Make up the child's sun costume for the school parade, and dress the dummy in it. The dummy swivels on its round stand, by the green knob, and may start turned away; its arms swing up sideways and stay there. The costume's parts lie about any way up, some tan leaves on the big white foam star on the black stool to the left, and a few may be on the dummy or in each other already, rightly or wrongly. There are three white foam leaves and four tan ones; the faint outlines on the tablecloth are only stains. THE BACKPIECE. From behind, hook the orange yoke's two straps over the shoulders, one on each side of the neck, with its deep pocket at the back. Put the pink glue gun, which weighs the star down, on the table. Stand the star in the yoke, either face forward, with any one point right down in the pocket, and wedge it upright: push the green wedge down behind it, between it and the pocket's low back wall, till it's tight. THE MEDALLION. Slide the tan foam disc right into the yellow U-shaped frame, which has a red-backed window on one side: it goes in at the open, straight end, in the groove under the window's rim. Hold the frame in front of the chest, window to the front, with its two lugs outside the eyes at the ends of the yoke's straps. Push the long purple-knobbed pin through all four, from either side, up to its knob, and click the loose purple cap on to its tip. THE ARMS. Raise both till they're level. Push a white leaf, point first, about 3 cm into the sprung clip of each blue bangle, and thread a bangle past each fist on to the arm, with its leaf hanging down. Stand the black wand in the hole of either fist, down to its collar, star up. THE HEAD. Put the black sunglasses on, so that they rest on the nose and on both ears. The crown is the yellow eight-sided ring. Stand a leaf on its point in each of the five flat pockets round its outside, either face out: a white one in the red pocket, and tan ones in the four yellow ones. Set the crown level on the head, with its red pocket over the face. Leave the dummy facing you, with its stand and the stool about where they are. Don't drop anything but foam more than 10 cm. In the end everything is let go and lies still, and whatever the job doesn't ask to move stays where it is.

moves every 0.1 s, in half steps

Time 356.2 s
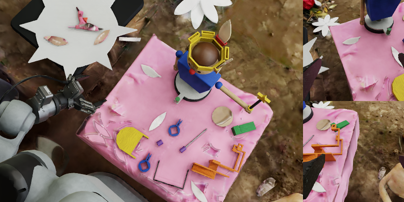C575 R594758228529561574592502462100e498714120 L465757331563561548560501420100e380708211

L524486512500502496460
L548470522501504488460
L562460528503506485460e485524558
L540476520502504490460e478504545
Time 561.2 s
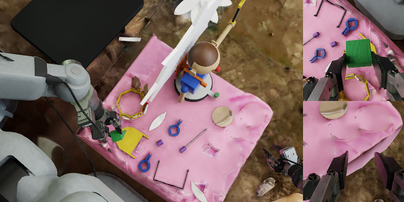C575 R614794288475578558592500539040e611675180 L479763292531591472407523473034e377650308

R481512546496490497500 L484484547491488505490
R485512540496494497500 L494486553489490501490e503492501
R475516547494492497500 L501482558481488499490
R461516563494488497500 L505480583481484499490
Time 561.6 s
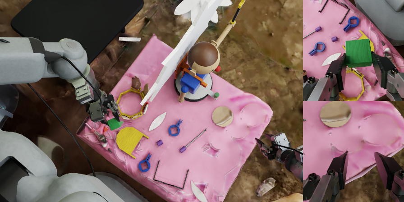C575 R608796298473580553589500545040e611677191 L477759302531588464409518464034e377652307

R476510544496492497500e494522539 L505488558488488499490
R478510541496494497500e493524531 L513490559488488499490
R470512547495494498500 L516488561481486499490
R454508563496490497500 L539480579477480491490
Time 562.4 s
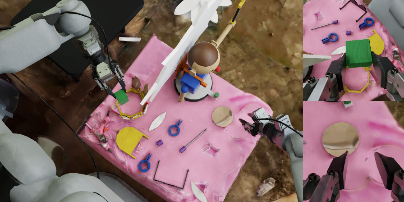C575 R594800317470584546583500555040e607683210 L483754324539578451416507446034e382688309

R468504537497492499500e485520532 L519500553488488502490
R471504535498494496500e485520528 L519508553489488501490
R463506542498496496500 L528510558487486500490
R441502556497492499500 L531512572486484503490
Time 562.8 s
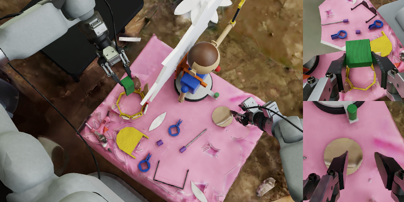C575 R586801325469585542580499559040e604685218 L488755335543573447421502438034e389687317

R463502537497494499500 L520508551490490503490e539482536
R470504534499494498500 L520514551495490503490
R462504540498494496500 L531520559496488500490
R444504549496492497500 L539522566495486498490
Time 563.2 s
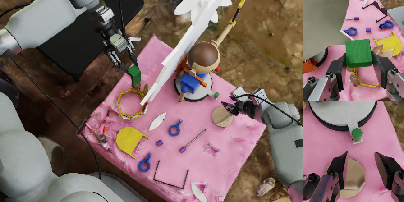C575 R578801334468586540577499563040e599687227 L493757346547571447426499433034e397686323

R461502534497494499500e475520531 L524514546496490500490
R493504513e492516506 L524518546498490501490
R505504502 L531524556502488499490
L539528561502488499490
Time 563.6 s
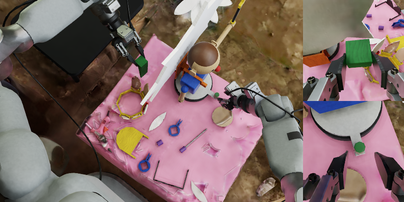C575 R575801337468587538576499565040e597689230 L498760354550570449430498428034e404688326

L525520543502492499490e535496520
L528518544502490499490e537492519
L530526557503488501490
L538528559502488499490
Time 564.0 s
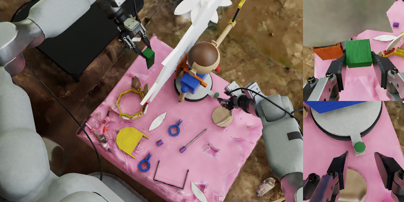C575 R575801337468587538576499565040e597689230 L505764365555570454436500423034e413689330

L528520544502492499490
L520516539502492499490
L519516537502492499490
L519516533500492500490e536494513
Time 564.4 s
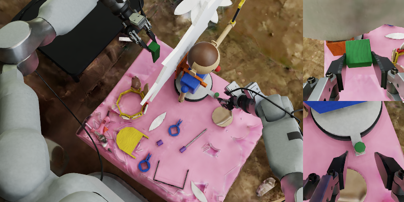C575 R575801337468587538576500565040e597689230 L510767372558569457440501420034e421691332

L517512527e533490512
L510512524501496502490
L509510518
L507508514502498499490
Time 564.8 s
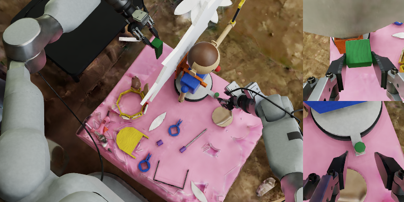C575 R575801337468587538576500565040e597689230 L512769376559569459442502419034e426690333

L508506511
L508506511500496500490
L508506511e514488506
L508506511e515486508
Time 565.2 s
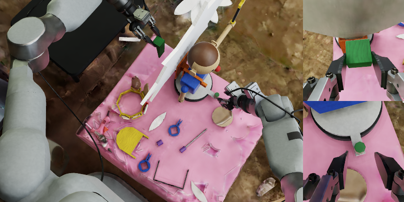C575 R575801337468587538576500565040e597689230 L514769378561569460443502418034e428690334

L500508509
L502504504
L501502502
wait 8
L518490491
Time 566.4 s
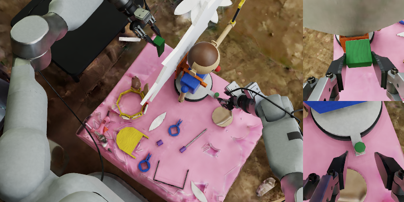C575 R575801337468587538576500565040e597689230 L514770379560569460444502417034e430689335

L535478482
L542474473502504499490
L537478476
L523488484
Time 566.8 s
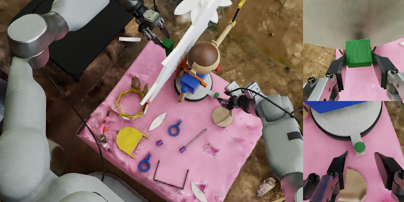C575 R575801337468587538576500565040e597689230 L522766375560569460443503418034e429687335

L518494486
L516498487
L516498487
L510500493e505486504
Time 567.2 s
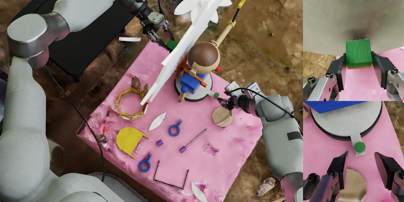C575 R575801337468587538576500565040e597689230 L526765373560569460443503418034e429687335

L508500494e505484506
L505502493501504502490
L509502491
L511502492
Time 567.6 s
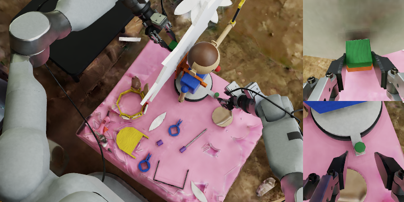C575 R575801337468587538576500565040e597689230 L528765372560569460442503419034e430685336

L510502493
L510502493
L505500493
L503500496
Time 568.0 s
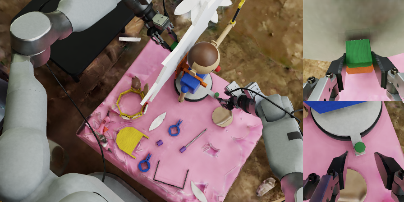C575 R575801337468587538576500565040e597689230 L529765371560569460442503419034e431685336

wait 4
L501506497
L502508495
L503512494
L503514492
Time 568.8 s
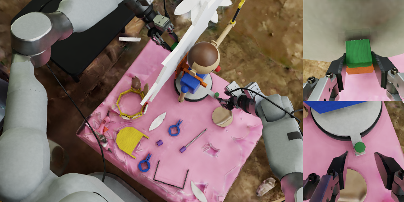C575 R575801337468587538576500565040e597689230 L530766370560570460442503419034e431686336

L501516493
L502514495
L501516497
L499516498
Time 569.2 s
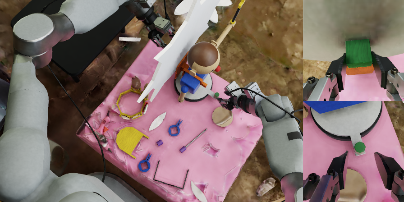C575 R575801337468587538576500565040e597689230 L530769370559569460441503419034e432686336

L499516498e503496501
L499516498e504494503
L500514500
L500512500
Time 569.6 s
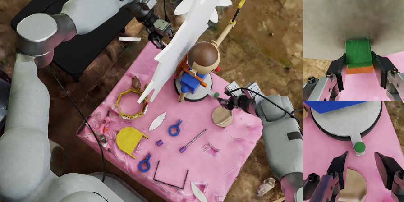C575 R575801337468587538576500565040e597689230 L530772370559570459441503419034e433686336

L502512499
L500516500
L501516497
L499516498
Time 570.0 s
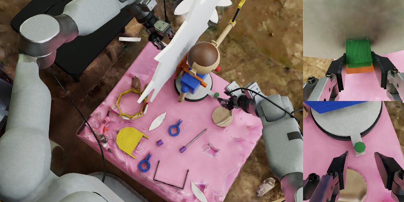C575 R575801337468587538576500565040e597689230 L530774370559570460441503419034e435687336

L501516497
L501516497
L501514497
L501514497
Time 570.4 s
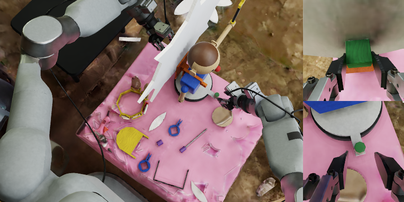C575 R575801337468587538576500565040e597689230 L530776370559570460441503419034e436689335

L501514497
L501516497
L501516497
L501516497e505498502
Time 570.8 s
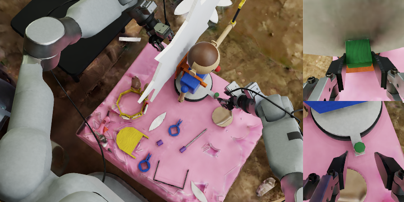C575 R575801337468587538576500565040e597689230 L531778370560569460442503419034e437690335

L501520497e507498501
L500524496
L500500500500500500490
L500500500
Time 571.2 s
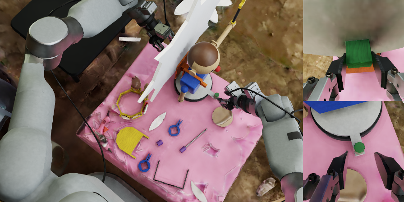C575 R575801337468587538576500565040e597689230 L531779370560569460442503419034e438689335

hold
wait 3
L498504496
L497508495
L495510496
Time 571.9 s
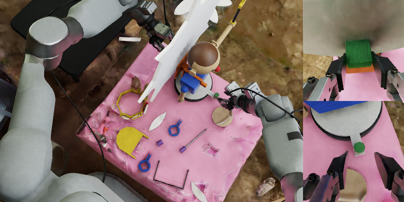C575 R575801337468587538576500565040e597689230 L531779370560569460442503419034e438689335

L495512496
L497516495
L497520495
L495522496
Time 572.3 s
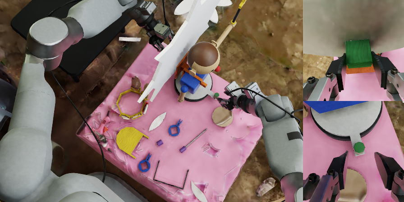C575 R575801337468587538576500565040e597689230 L531779370561568459441504419034e438690335

L495526496
L500500500500500500490
hold
hold
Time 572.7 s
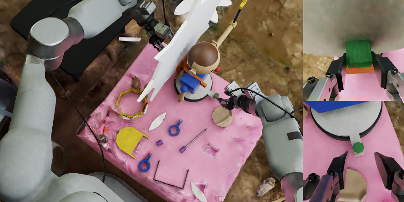C575 R575801337468587538576500565040e597689230 L531779370561568459442504419034e439690335

hold
L498502496
L497502495
L496502493
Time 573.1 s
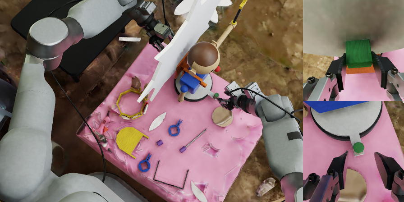C575 R575801337468587538576500565040e597689230 L531779370562568460442505419034e438690335

L495502491
L494502489
L494500489
L495504491
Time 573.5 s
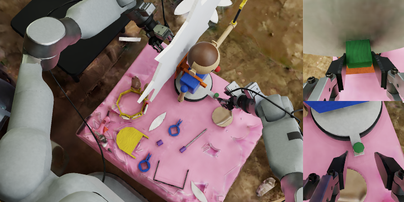C575 R575801337468587538576500565040e597689230 L531779369561568460442504419034e436689335

L497508495
L497510495
L497512495
L496516493
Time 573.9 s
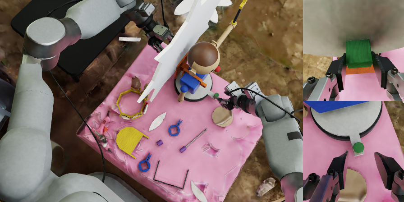C575 R575801337468587538576500565040e597689230 L531779369562568460442505419034e436690335

L496518493
L496522493
L495526491
L494528489
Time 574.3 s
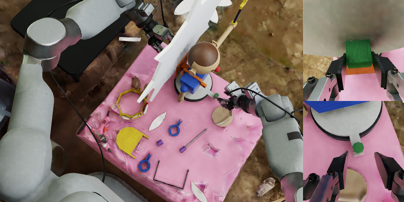C575 R575801337468587538576500565040e597689230 L531779369562567459442506419034e437690335

L500500500500500500490
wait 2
L499504498
L499504498500500500514
L499504498500500500514
L499504498500500500512
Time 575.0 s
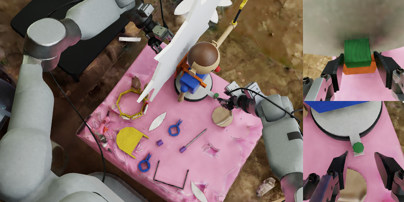C575 R575801337468587538576500565040e597689230 L531780369562567459442505419044e436690335

L500500500500500500505
hold
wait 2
L494484505
L486468512
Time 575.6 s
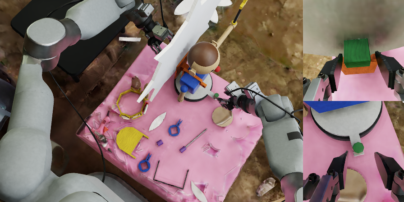C575 R575801337468587538576500565040e597689230 L530780369562567459442505419046e436690335

L467450519500496500500
L455444521500494500500
L464458514
L461490502499488498473
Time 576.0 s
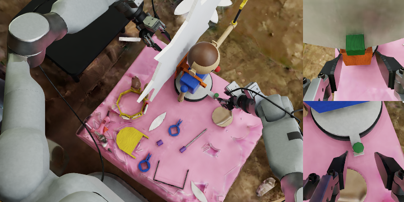C575 R575801337468587538576500565040e596689230 L523771373564567462445505417043e426685335

L445514495496478497473
L435524491497478499481
R495514503 L439524487497478499495
R489530508 L440524484497478499500
